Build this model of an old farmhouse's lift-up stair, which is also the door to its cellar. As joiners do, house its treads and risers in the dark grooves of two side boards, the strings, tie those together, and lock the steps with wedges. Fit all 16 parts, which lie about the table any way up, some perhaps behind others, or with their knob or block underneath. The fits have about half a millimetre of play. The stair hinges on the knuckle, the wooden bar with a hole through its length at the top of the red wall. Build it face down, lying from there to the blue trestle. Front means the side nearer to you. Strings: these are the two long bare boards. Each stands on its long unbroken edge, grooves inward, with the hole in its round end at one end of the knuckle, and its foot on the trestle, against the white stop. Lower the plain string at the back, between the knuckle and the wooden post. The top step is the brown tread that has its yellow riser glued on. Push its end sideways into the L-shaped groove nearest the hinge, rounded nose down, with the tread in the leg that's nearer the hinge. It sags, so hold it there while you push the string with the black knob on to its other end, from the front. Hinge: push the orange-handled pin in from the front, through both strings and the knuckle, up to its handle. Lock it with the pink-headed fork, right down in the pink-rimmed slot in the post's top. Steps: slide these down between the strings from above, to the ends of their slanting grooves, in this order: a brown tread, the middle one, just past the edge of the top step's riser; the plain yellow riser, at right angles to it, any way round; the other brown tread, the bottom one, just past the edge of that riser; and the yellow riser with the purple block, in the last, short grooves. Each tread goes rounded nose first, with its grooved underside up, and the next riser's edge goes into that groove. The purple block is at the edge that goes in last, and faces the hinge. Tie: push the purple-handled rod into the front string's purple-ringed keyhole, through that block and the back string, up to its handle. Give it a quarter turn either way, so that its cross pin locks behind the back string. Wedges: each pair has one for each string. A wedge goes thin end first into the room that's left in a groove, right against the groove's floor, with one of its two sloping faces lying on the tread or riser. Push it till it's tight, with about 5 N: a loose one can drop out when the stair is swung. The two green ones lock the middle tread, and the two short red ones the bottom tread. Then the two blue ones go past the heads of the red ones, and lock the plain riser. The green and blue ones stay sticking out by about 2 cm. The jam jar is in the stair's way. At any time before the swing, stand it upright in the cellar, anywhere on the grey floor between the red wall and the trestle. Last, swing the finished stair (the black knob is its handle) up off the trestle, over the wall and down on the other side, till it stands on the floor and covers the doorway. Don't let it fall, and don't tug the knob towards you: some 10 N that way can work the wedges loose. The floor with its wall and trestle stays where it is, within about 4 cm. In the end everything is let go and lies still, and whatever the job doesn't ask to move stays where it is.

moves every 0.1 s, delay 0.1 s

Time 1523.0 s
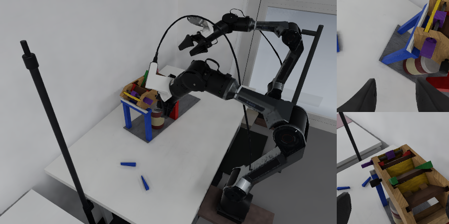C539 R518611479418535454456515589088 L495626407454576546514455588035

R493515502498500496500 L506503501
R493515502498500496500 L506502501
R494515502498499496500 L506502501
R494515502498499496500 L506502501
R493515502498499496500 L506503501
R494515502498499496500 L505502500
R494516502499499496500 L505502500
R494516502499499496500 L505502500
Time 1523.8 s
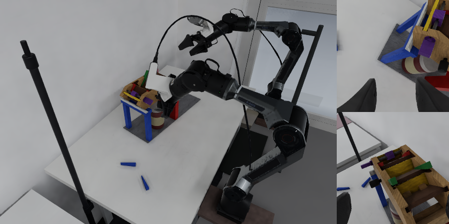C539 R518610479418535454456515589088 L495626408454576547514454588035

R494515501499499496500 L505502500
R494516501498499496500 L505502500
R494516502498499496500 L505502500
R494516502498499496500 L504502500
R494516502499499495500 L503501500
R494516501499499495500
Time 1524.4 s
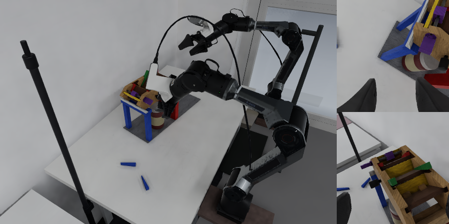C539 R518610479418534454456515589088 L496627408456577547513454588035

R494516501498499495500
R494516501498499495500
R494516501499499496500
R494516501499499496500
R494516501499499496500
R494516501499499496500
R494516501499499495500
R494515501499499496500
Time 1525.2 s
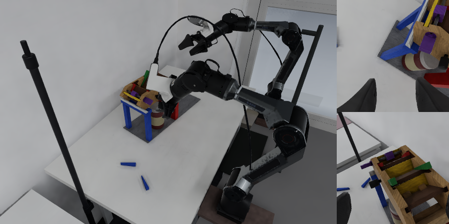C539 R518610479418535454456515589088 L497627408456577547513454588035

R495513501499499496500
R496511500499499497500
R497510500499499497500
R497510500499499497500
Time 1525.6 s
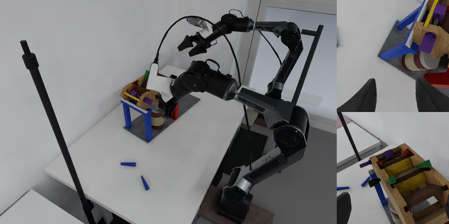C539 R518612480419535454457516589088 L497627408456577547513454588035

R497510500499499497500
R497510500499499497500
R497510500499499497500
R497510500499499497500
R497508500
R499505499
R500503499
